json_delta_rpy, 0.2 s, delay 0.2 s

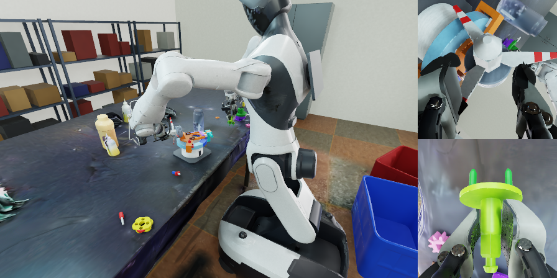R 334 -322 74, -21 26 -94, 98 4 -21, 18. L 442 250 185, 25 -78 -58, 55 -38 75, 45. Camera -279 985 684, 46 -75 -47, -85 -53 0

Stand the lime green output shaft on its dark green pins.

{"right": {"position": {"x": -11.9, "y": 16.8, "z": 1.0}, "rotation": {"roll": -6.1, "pitch": 1.6, "yaw": -4.9}, "grip": 0.00}}
